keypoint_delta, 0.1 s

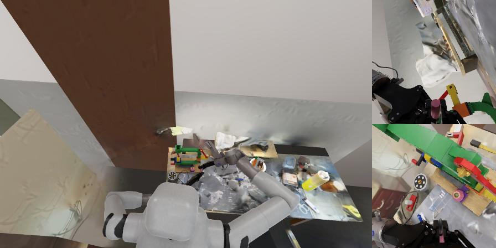R 117 1033 506, -67 74 10, 65 51 56, 5. L 129 1053 471, 77 -3 63, -26 90 36, 14. Camera 1193, 2 76 65, 100 -2 0

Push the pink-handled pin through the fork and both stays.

R500500500491493493508507507 L499499501504489495497512505
